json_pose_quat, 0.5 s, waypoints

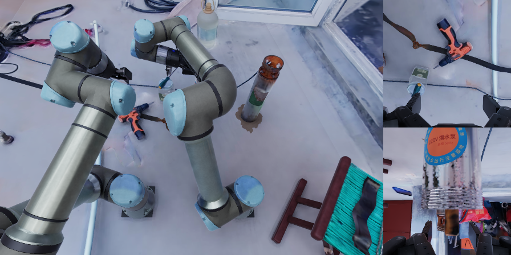R 519 -66 358, -8 -97 -24, 100 -8 0, 55. L 373 287 408, 45 1 -89, 1 100 1, 87. Camera -186 2 964, 53 -2 -85, 0 -100 2
{"right": {"position": [0.519, -0.066, 0.358], "rotation": [0.419, 0.577, 0.533, -0.455], "gripper": 0.055}, "left": {"position": [0.373, 0.287, 0.408], "rotation": [0.233, 0.005, 0.972, 0.004], "gripper": 0.087}}

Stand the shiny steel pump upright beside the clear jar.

{"right": {"position": [0.520, -0.057, 0.425], "rotation": [0.418, 0.577, 0.534, -0.455]}}
